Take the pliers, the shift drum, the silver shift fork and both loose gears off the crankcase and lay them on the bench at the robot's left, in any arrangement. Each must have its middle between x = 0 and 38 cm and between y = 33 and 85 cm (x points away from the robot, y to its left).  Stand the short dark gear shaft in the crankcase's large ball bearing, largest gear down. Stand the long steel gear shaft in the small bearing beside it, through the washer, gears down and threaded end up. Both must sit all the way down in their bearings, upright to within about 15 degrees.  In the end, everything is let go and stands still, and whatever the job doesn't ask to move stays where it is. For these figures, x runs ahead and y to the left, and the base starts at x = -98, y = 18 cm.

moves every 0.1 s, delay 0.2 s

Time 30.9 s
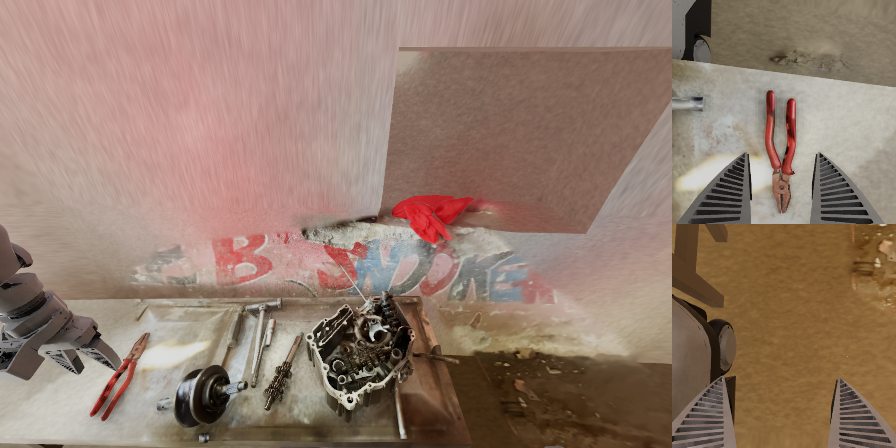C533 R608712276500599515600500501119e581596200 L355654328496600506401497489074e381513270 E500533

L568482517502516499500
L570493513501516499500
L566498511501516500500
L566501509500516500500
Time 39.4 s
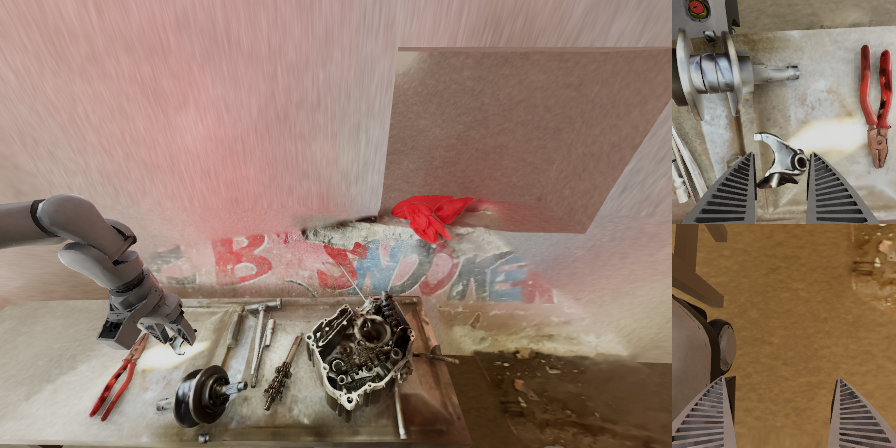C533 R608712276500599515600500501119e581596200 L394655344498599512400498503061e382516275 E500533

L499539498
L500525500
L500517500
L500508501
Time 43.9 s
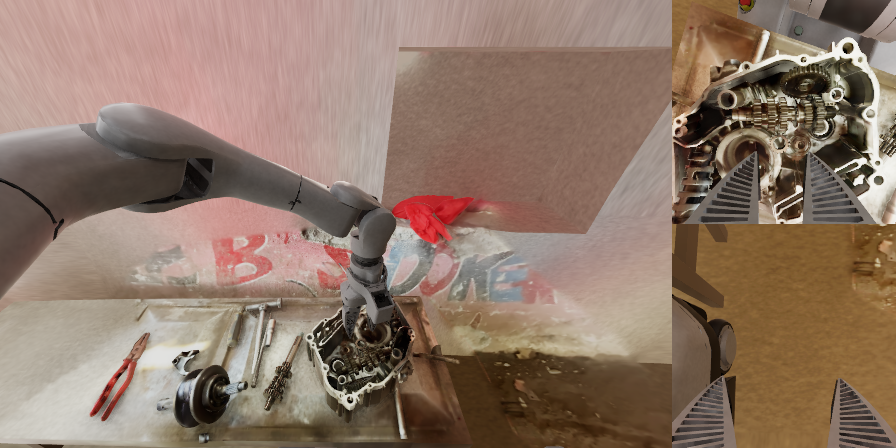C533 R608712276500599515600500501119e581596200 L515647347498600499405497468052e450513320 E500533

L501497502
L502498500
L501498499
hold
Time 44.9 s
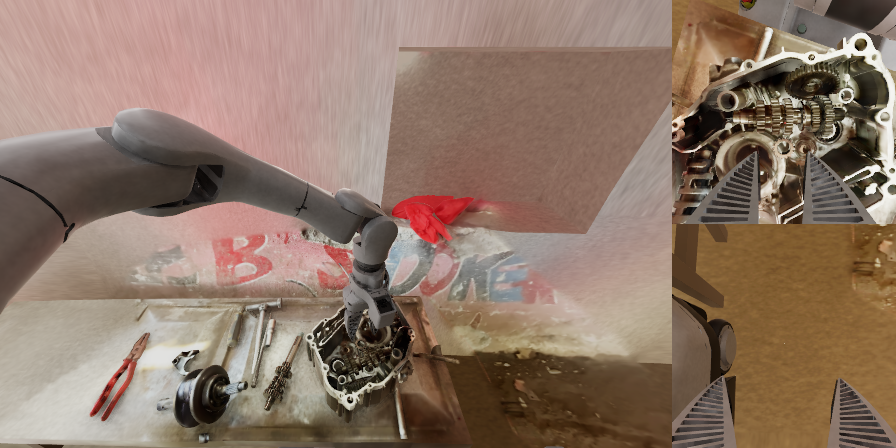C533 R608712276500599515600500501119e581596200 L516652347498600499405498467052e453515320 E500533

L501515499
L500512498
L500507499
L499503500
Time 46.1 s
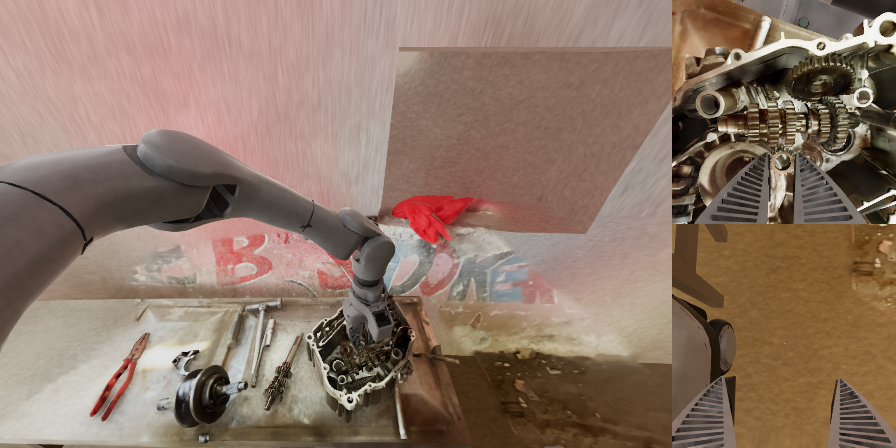C533 R608712276500599515600500501119e581596200 L516661347498600499405498467027e457520321 E500533

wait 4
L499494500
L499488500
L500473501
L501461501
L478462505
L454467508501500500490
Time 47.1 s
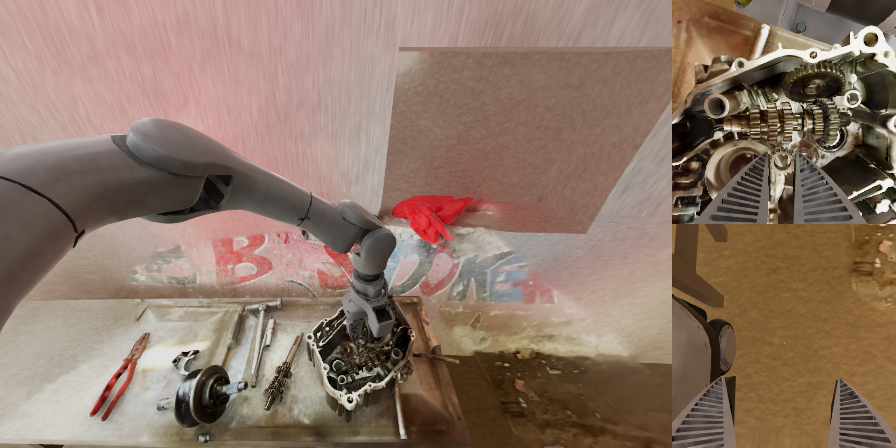C533 R608712276500599515600500501119e581596200 L516655346498600498405497468027e454516320 E500533

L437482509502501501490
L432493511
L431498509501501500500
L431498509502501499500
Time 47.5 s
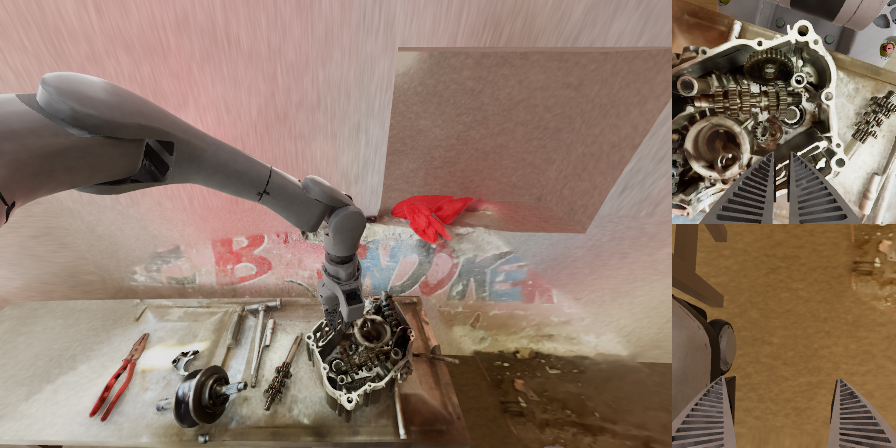C533 R608712276500599515600500501119e581596200 L497646348497600500405497470015e440506318 E500533

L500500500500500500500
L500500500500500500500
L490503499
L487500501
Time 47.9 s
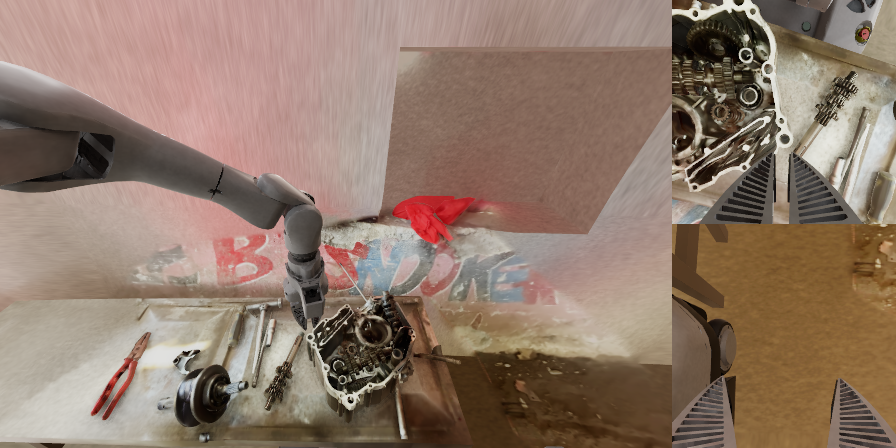C533 R609712276500599515600500501119e581596200 L482646350497600501404497471015e428504315 E500533

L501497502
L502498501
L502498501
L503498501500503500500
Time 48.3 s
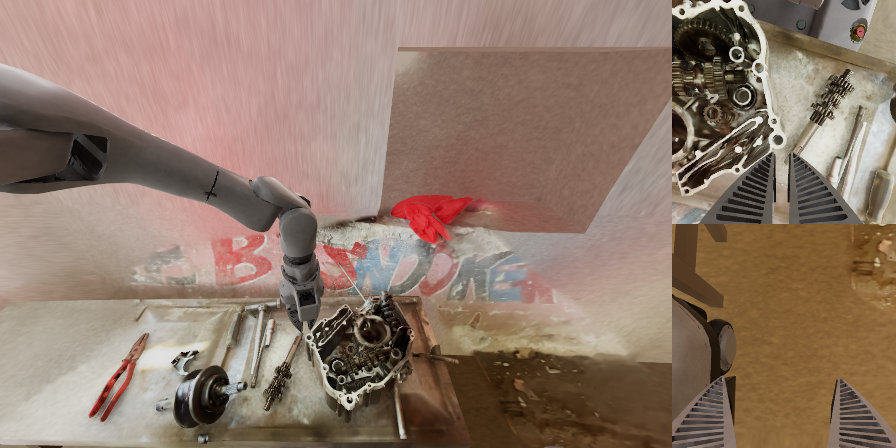C533 R608712276500599515600500501119e581596200 L478647350496600501404497472015e427504315 E500533

L504499501500506500500
L508500501500513500500
L512500500499518499500
L517500498499525499506
L519501497499530500506
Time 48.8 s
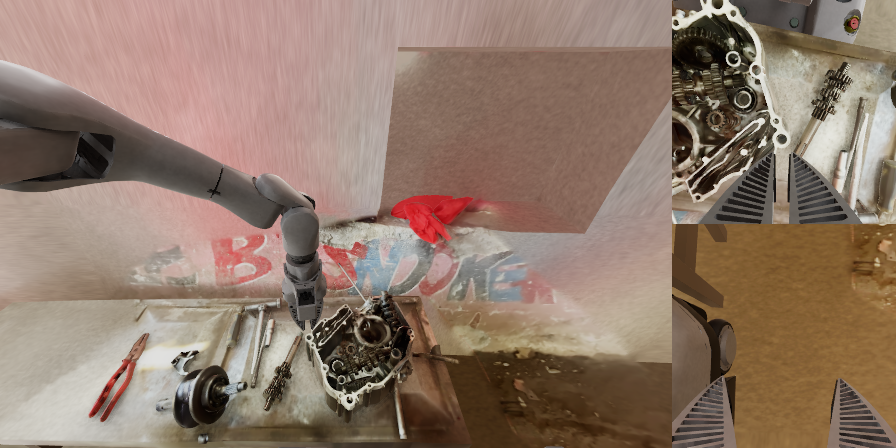C533 R608712276500599515600500501119e581596200 L480646350497600501401497485015e429504315 E500533

L520501495498532500506
L520501496498532500500
L520501496498532500505
L520502495498532500500e521513506
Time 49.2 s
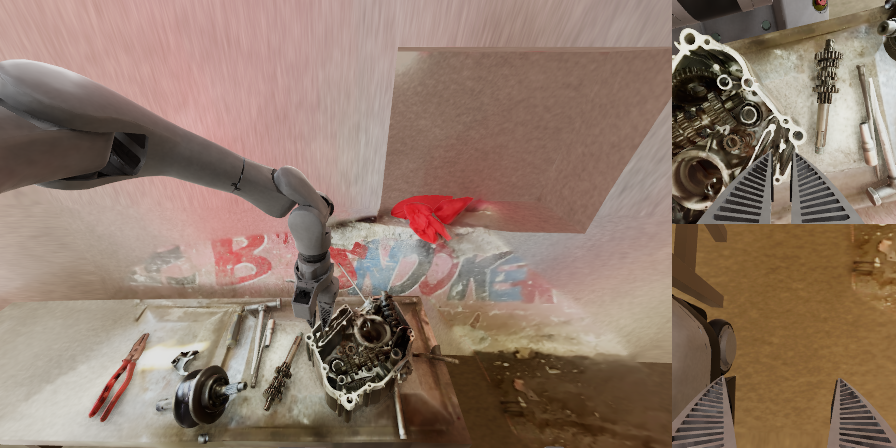C533 R608712276500599515600500501119e581596200 L488646351498600502404498527021e436505317 E500533

L519502494498532500500e520515505
L518504492497531501500
L519503492497531501505
L520503492497532500505
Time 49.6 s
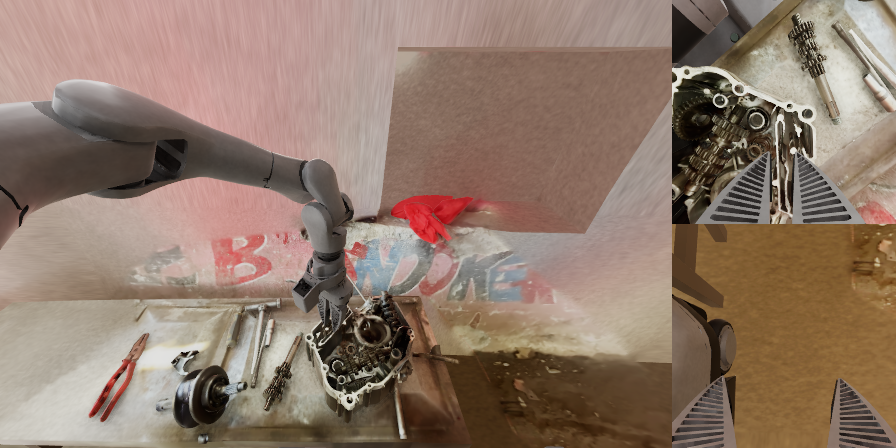C533 R608712276500599515600500501119e581596200 L496646352499600501427498568024e445508319 E500533

L519503491497531500505
L519503491497531500500e529490496
L518502491497528500500e531483493
L521496499500525499500
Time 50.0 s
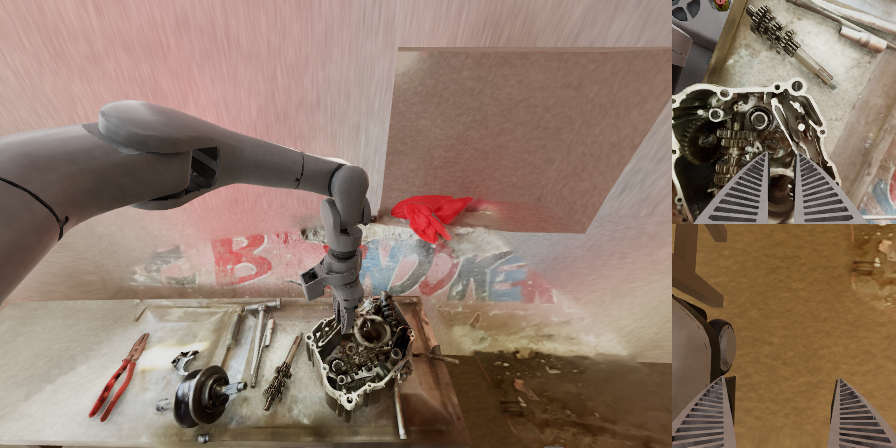C533 R608712276500599515600500501119e581596200 L502647351499600499463501593029e452511320 E500533

L517496500500516499500
L511498499500510499500
L506499501500505499500
L504500499
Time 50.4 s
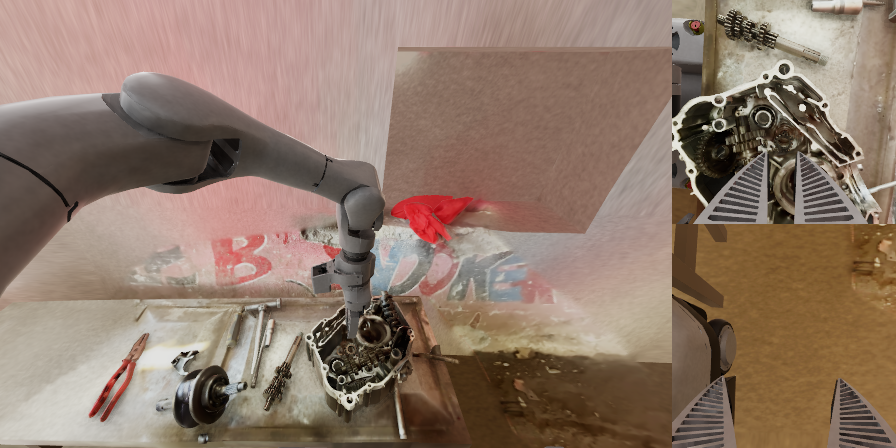C533 R608712276500599515600500501119e581596200 L508647350498600498492502600029e461506318 E500533

L503500500
L502500501
L502500501
L502500501
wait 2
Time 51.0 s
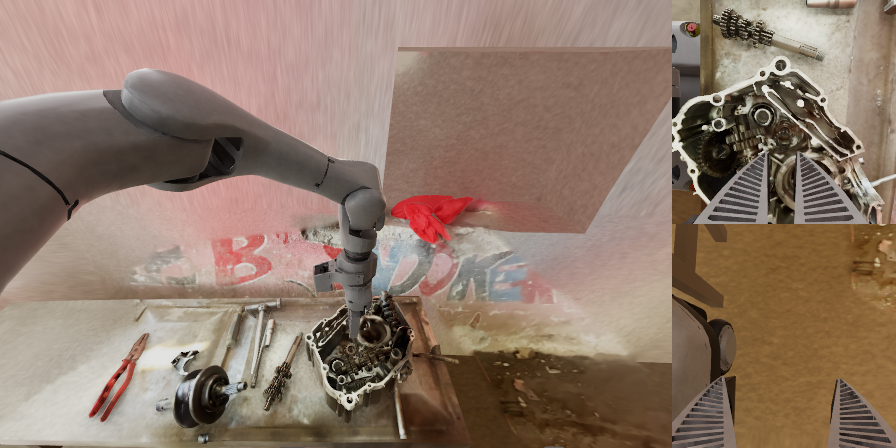C533 R608712276500599515600500501119e581596200 L509647350499600497495503600029e461506317 E500533

hold
L500506500501500500506
L499512500501500500506
L499523496500500500505
L499530496
L500532496
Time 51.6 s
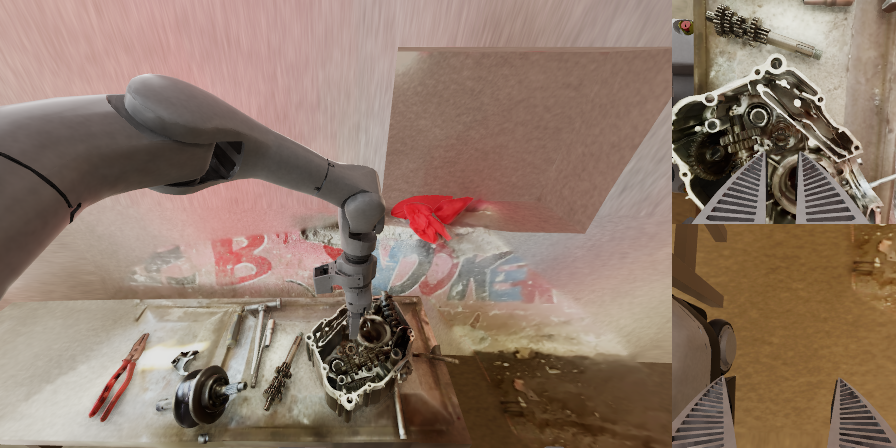C533 R608712276500599515600500501119e581596200 L509649351499600499495501600034e462508318 E500533

L501531496
L501524496
L501517497
L501513499
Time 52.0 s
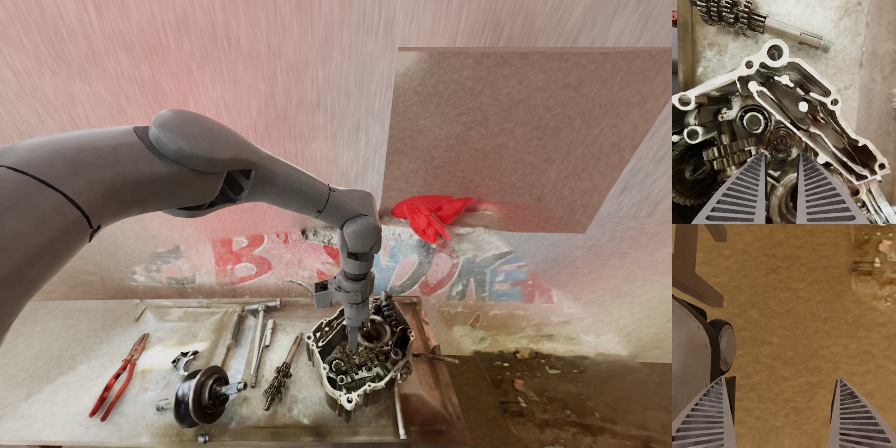C533 R608712276500599515600500501119e581596200 L508661350499600499495501600035e463515319 E500533

L500512499
L500511498
L500510498
L500507499
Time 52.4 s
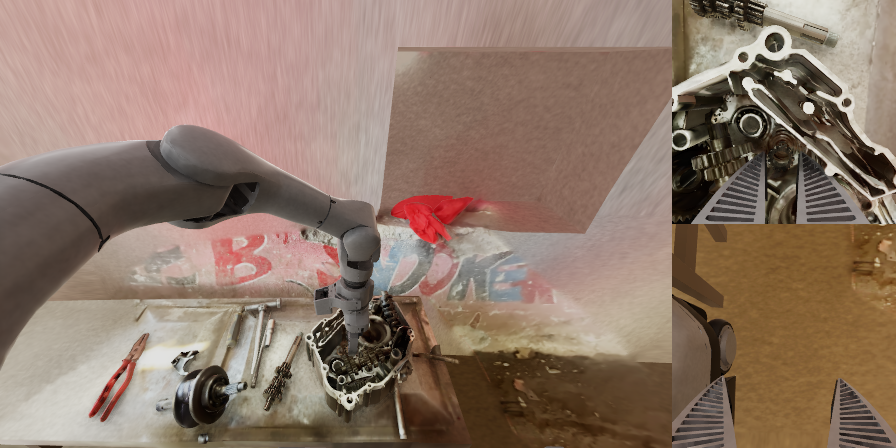C533 R608712276500599515600500501119e581596200 L509666350499600499495501600035e464519319 E500533

L500503499
hold
hold
hold
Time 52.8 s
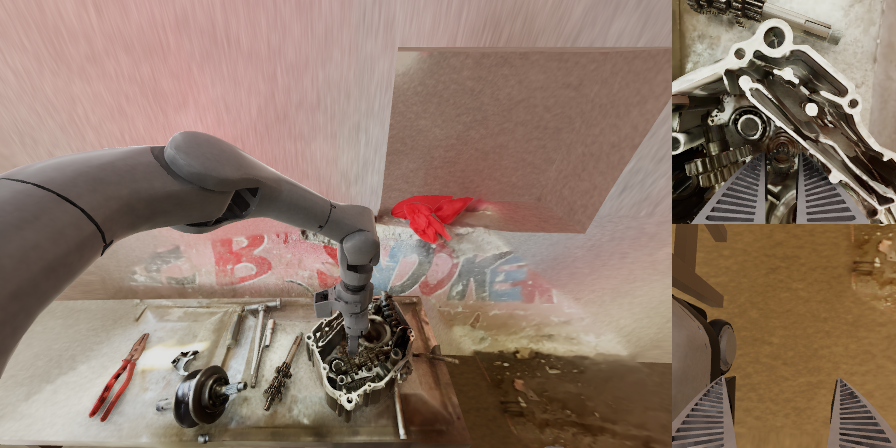C533 R608712276500599515600500501119e581596200 L508668350499600499495501600035e464521319 E500533

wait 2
L501501499500500500482
L500501499500500500482
L500500500500500500489
L500500500500500500489
L500500499500500500489
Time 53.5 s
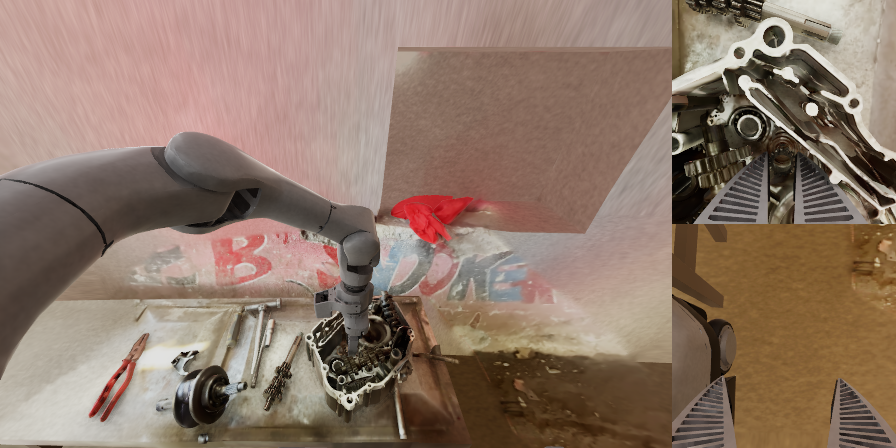C533 R608712276500599515600500501119e581596200 L509668350499600499495501600029e464521319 E500533

hold
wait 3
L500494500
L500488500
L499478501
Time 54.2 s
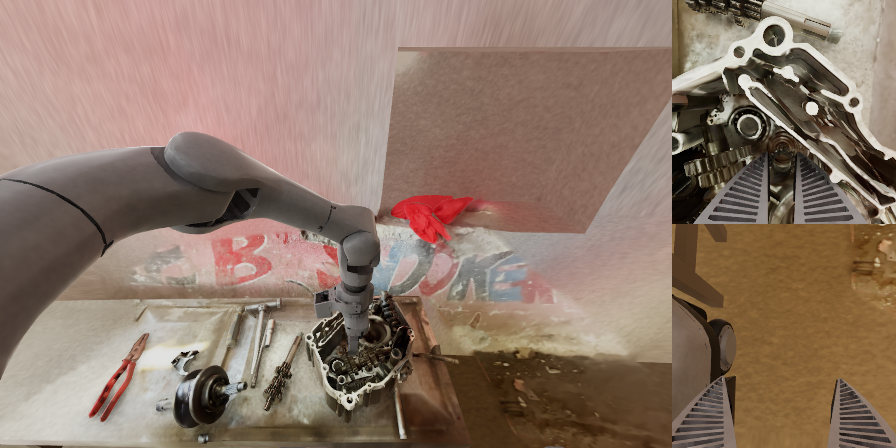C533 R608712276500599515600500501119e581596200 L509668349499600499495501600029e464520319 E500533

L499472501
L497460503
L495450504
L472458507502489501490
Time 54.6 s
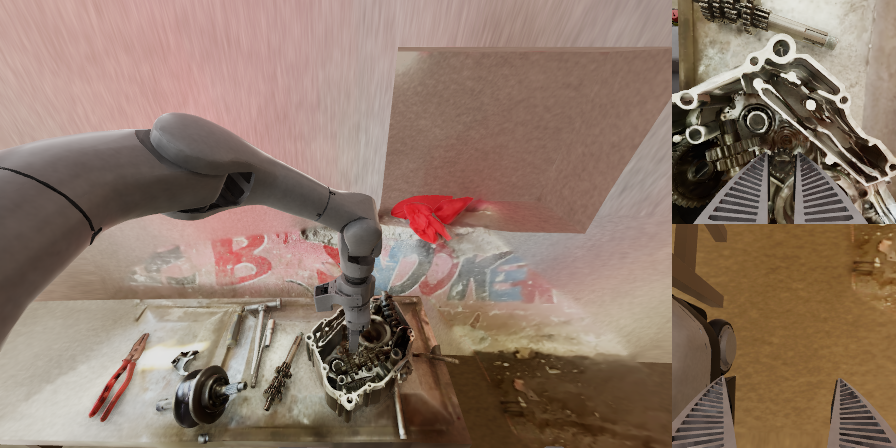C533 R608712276500599515600500501119e581596200 L509659348499600498495501600029e461514319 E500533

L450471509503478500490
L432488511502473500490
L429497511502472500490e444490494
L428501510502472500490e448491489
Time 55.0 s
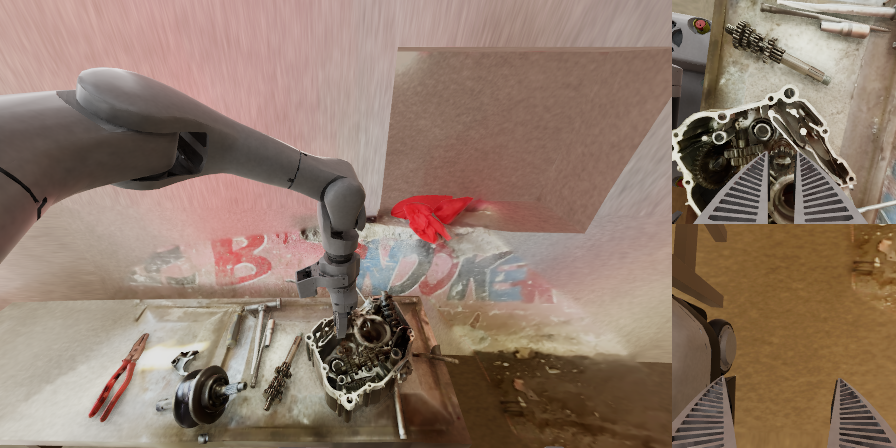C533 R608712276500599515600500501119e581596200 L497645350500600500476500597029e448505318 E500533

L434497514503473499490
L433499513503472498490
L432500511503472498490
L432500511503471499490
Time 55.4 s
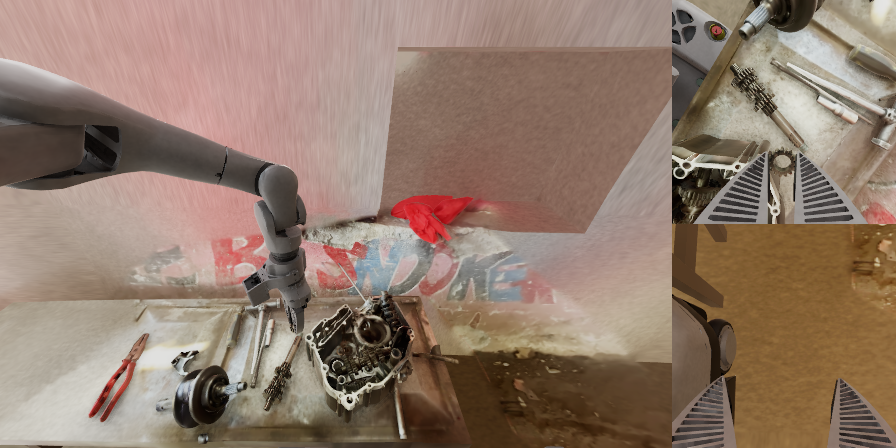C533 R608712276500599515600500501119e581596200 L468646352499600502441498580029e426503314 E500533

L433500511503471499490
L432500512503472499490
L432500512503471498490
L432500512503471499490
